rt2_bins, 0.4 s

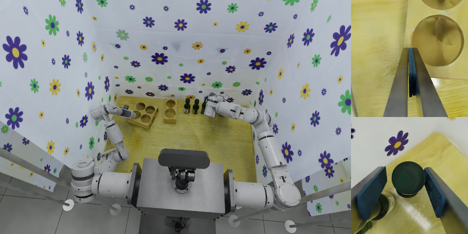R 649 -275 131, 47 -40 -79, -65 -76 -1, 45. L 539 382 78, 41 -9 -91, -22 -98 0, 0. Camera -172 13 1298, 51 3 -86, 7 -100 0

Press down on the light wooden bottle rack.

0 125 131 133 128 128 128 132 127 127 134 128 128 128 255
